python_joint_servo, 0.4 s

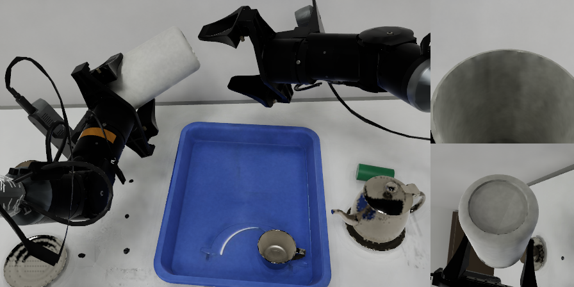R joints 16 127 -103 86 43 -28, 526 -11 246, 46 84 -28, 12 -38 -92, 100. L joints -22 119 -64 -19 -50 -105, 538 131 197, 98 -18 -4, 12 44 89, 80. Camera 13 -1 620, 68 1 -73, -1 -100 -3
right.servo_j([0.277, 2.222, -1.804, 1.505, 0.757, -0.486])
right.gripper.move(0.100)
left.servo_j([-0.388, 2.080, -1.115, -0.325, -0.877, -1.830])
left.gripper.move(0.080)

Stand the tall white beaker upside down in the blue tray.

left.servo_j([-0.399, 2.096, -1.117, -0.333, -0.886, -1.844])
left.gripper.move(0.064)
